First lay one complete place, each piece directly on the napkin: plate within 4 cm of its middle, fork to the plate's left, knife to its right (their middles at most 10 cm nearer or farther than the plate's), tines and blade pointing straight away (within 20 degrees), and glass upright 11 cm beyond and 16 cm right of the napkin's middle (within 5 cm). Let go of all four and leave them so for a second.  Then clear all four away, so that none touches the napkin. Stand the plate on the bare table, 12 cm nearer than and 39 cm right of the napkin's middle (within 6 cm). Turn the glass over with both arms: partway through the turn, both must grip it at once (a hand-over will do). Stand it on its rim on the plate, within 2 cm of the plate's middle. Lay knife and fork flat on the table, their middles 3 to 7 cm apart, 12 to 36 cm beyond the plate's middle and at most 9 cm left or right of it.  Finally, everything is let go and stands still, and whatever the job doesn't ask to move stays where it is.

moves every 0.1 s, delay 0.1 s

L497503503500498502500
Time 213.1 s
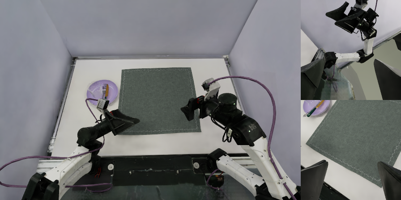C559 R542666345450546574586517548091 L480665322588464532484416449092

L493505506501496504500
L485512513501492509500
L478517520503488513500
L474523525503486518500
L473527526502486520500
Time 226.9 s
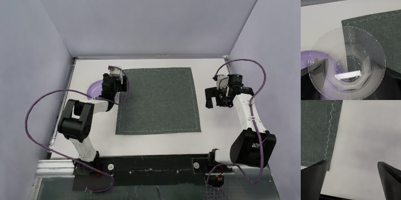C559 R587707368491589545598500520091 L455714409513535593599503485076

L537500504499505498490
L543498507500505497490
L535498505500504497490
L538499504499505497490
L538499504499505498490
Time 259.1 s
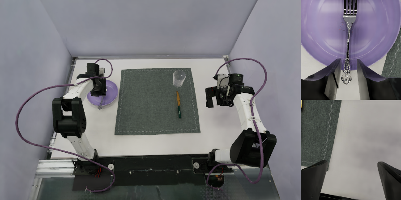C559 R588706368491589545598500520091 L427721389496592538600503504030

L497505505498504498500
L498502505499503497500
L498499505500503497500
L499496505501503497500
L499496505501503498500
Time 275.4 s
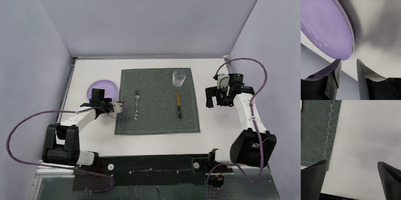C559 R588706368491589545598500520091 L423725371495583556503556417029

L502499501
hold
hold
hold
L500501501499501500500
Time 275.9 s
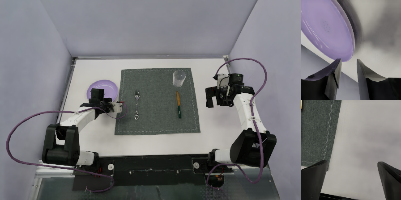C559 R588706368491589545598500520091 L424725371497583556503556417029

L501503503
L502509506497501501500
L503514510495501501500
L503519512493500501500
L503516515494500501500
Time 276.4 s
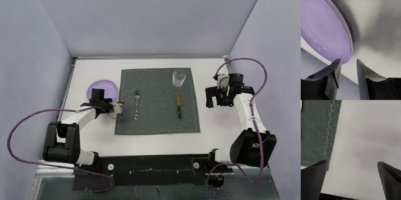C559 R588706368491589545598500520091 L424728372497585553502553415029

L503509516496500501500
L503504514
L503504512498500500500
L502505511
L502506511497500501500
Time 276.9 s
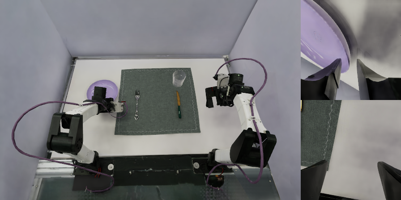C559 R588706368491589545598500520091 L424732374497588548502548412029

L502506511
L502505511
L502505509498500501500
L502503508
L502501508
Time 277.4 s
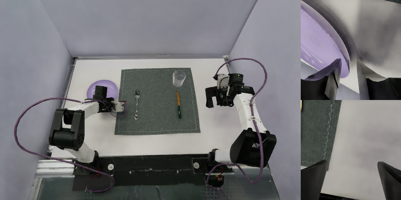C559 R588706368491589545598500520091 L424734375496589546502546411029

L501499507
L501499506
L501500505
L501501503
L501501502
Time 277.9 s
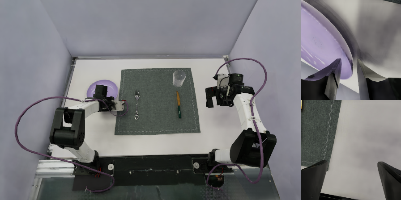C559 R588706368491589545598500520091 L424734377496589546502546411029

L501501502
L501501502
L501501502
L501501503
L501501503
L501501502
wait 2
L501500501499500500470
L501500501499500501470
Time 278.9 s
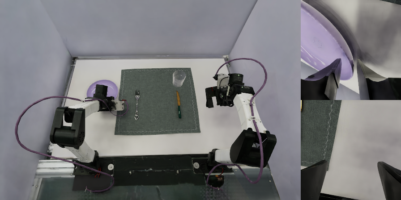C559 R588706368491589545598500520091 L424734377496589546502546411019

L501500500499500501481
L500500501499500500495
L500499501500500500495
L501499501500500500495
L501493501
L501487501
L505473501500501500495
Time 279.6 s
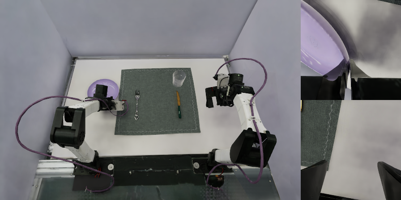C559 R588706368491589545598500520091 L424735377496589545501545411006

L509460501500502500495
L525453501502506500495
L539451500503510500495
L549463495501513500495
L548476492499512501495
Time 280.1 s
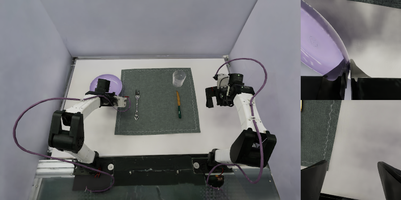C559 R588706368491589545598500520091 L434722379501589546492546412006

L543483492499510501495
L542487493500509500495
L542489496501509500495
L543490497501509500495
L544493498501509500495
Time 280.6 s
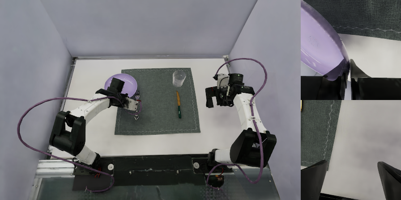C559 R588706368491589545598500520091 L450718376509589544477545413006

L545497499501509500495
L544499499501509501495
L544500499501509501495
L545499500501509500495
L545499500502509500495
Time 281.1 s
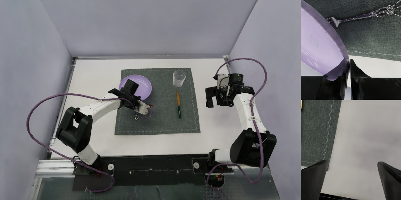C559 R588706368491589545598500520091 L468719375516590541463544418006

L544503500502510500495
L545506500502510500495
L545507502502511499495
L543510504503510499495
L538510505504509498495
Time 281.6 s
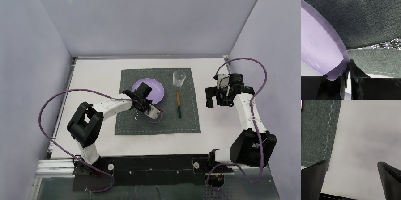C559 R588706368491589545598500520091 L483723374520591537451542423006

L533509505504508497495
L526506505503506497495
L520504506504504497495
L516503506504503497495
L514504505504503497495
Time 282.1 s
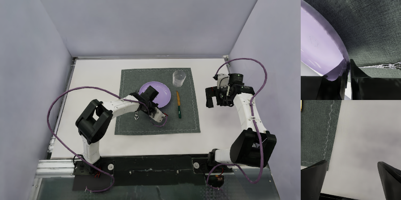C559 R588706368491589545598500520091 L491729374522591535445542427006

L511506504503502498495
L509508502502502498495
L508508501
L506509500
L505510499
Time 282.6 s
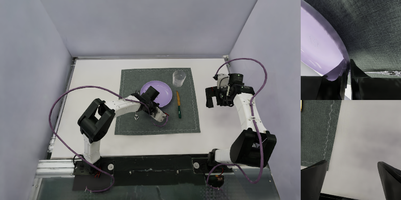C559 R588706368491589545598500520091 L493730375524590537446544429006

L504510498
L503509496
L503507496
L503506496
L503505497
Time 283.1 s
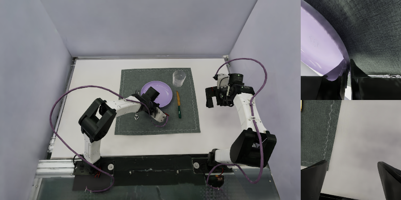C559 R588706368491589545598500520091 L493732376525589538446545429006

L503505496
L503505496
L503506496
L503505496
L503506496
L502505496
L503505496
L503505496
L503505496
L503505496
L502505496
L502505496
L501504497
L501503499
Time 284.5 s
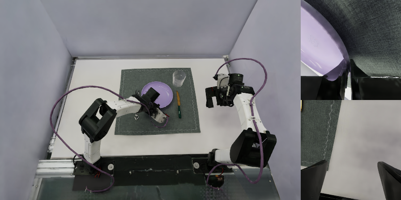C559 R588706368491589545598500520091 L494732375525589537445545429006

L501502499
L501502499
L500502499
L500502499
L500502499
L500502499
L500502499
L500502499500500500527
L500501499500500500527
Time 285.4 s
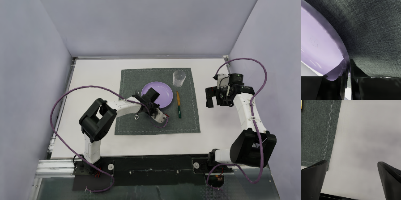C559 R588706368491589545598500520091 L494733375525589537445545430007

L500501499500500500524
L499502498
L498503497
L498503497
L497503496
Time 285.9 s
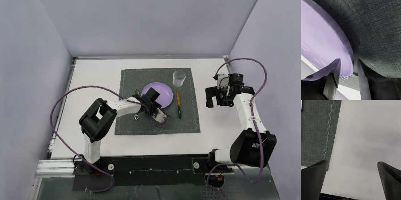C559 R588706368491589545598500520091 L495732376527588539446547430032

L495498494499500501500
L494493492500500500500
L491482488502500499500
L489468486504501496500
L491459488506501495500
L493459492506500494500
L496473494504500496500
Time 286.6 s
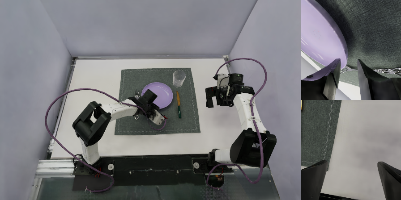C559 R588706368491589545598500520091 L492727372529587541446550432032

L495489495
L495496495
L497495497
L497494497
L497494497
L497494497
L497495497
L498494497
L498494498
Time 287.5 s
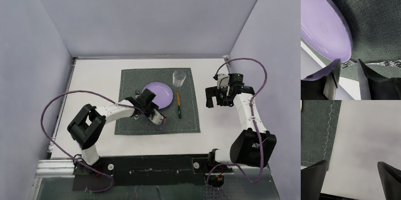C559 R588706368491589545598500520091 L491724371530585542447552433032

L498493498
L498493498
L498493498
L498493498
L498493498
L498494498
L498497498
L498501498
L498503498
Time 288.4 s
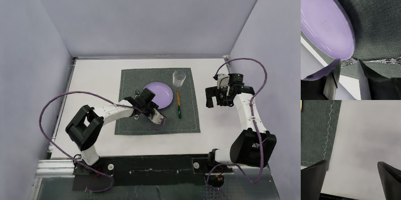C559 R588706368491589545598500520091 L491722371532584543448554434032

L499503499
L499502499
hold
hold
R495502500499502501460
R490503500499504503460
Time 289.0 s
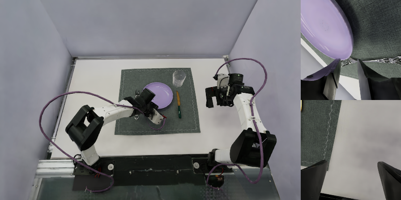C559 R588706368491589545598500520081 L491722371531585543447553433032

R479507501497509507460
R470511502496514510479
R461515503495518513484
R459518503494522515494
R458519503494524515500
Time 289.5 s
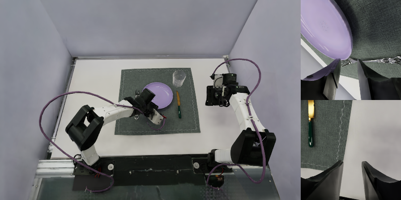C559 R577708368486589543599512507033 L491723371531585543447552433032

R459518504494525516500
R458517505494526516500
R459517506494526516500
R458517506494526516500
R458517506495526516500
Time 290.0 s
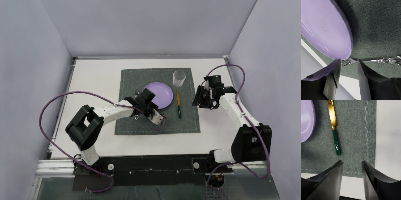C559 R562713369480589541594528483033 L491723371531585543447552433032

R459517506495527515500
R459516506495527515500
R459516507495527515500
R459516508495527516500
R460516508495526515500
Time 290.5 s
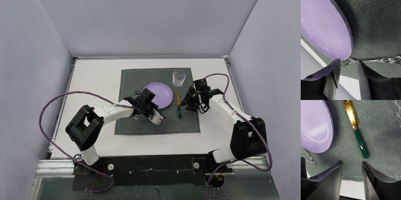C559 R545719370475588540580542457033 L491723371531585543447552433032

R464515508496524514500
R472512507497521511500
R478510506498518509500
R482508506498516507500
R484509504498513506500
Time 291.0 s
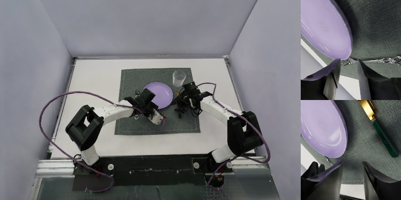C559 R532722371471586541561550438033 L491723371531585543447552433032

R486509503498511505500
R489509502499509504500
R493508501499507502500
R493508500499507501500
R493509500499506501500
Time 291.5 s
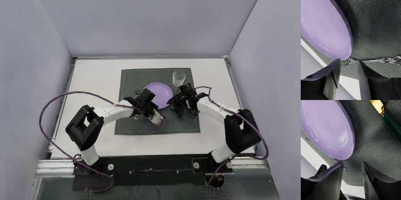C559 R527723373469585542549553431033 L491723371531585543447552433032

R492509499499506501500
R494509499499505501500
R497508499499504500500
R499507499499503499500
R500507498
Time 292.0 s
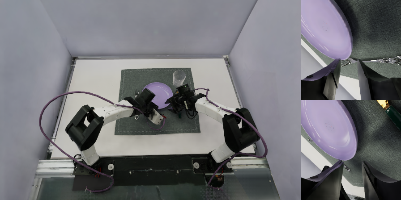C559 R525724373468584543545553428033 L491723371531585543447552433032

R500507498
R500507498
R501507498
R501506498
R501506498
R501506498
R500506498
R500506498
R501506498
R501506498
R501506498
R500506498
R500506498
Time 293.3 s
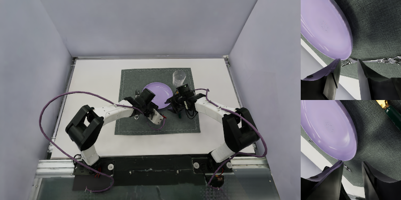C559 R525724373468585543544553428033 L491723371531585543447553433032

R501506498
R501506498
R501505498
R501505498
R501505498
R501505498
R501505498
R501505498
R501504498
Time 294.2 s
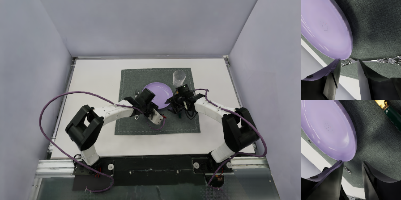C559 R525725373469585543544553428033 L491723371531585543447553433032

R500502499
hold
R499502501
R498504502
R497510506498500499500
R495515508497500498500
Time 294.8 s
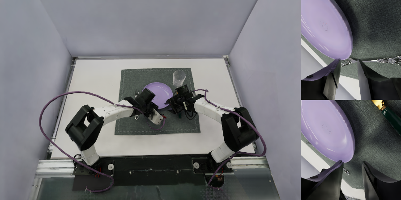C559 R525726373470585543545552427033 L491723371531585543447553433032

R494516510497500498500
R492510513498500499500
R490500517
R490493518503500501500
R491492516503500501500
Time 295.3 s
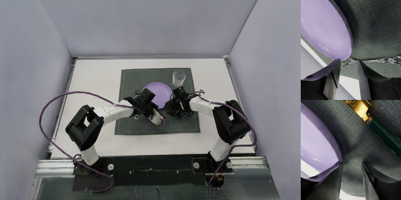C559 R525736373474590535547544423033 L491723371531585543447553433032

R491493516
R492495515502500501500
R492496515
R493497513501500501500
R494498511
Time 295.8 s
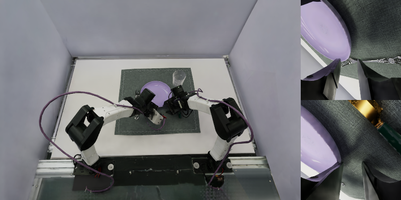C559 R523737375474590535547544423033 L491723371531585543447553433032

R495498509
R496498507
R496498506
R496498506
R496498506
R496498506
R497498506
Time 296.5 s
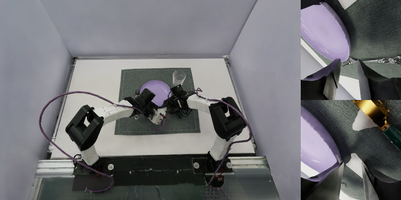C559 R522737376474590536547544423033 L491723371531585543447553433032

R497498505
R498498503
R499498502
R499498502
R501493499501499500500
R502488497502499501500
R504477494505500502500
R506466491507500504500
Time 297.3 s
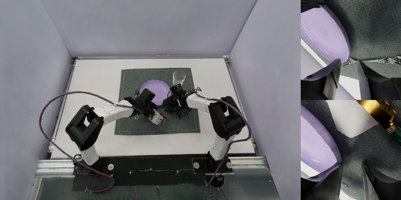C559 R522737377474590536547544423033 L491723371531585543447553433032

R502464497508500504500
R497467506507500503500
R496482509503500501500
R495489510
R494491510
